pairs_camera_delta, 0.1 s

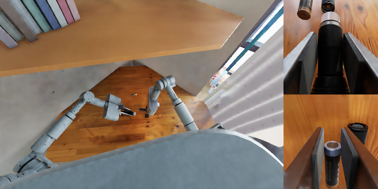R 45 108 873, -14 50 85, -3 86 -51, 17. L -86 128 841, 73 36 57, -2 86 -51, 26. Base. Head -15 60. Camera 856, 3 -51 -86

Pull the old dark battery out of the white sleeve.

R: position x=+3 y=-8 z=+27 rotation rx=+0.0 ry=-0.4 rz=+0.3 grip=-17 | L: position x=+2 y=-3 z=-1 rotation rx=+0.1 ry=+0.0 rz=+0.2 grip=-26 | head pan=+0.0 tilt=-0.1
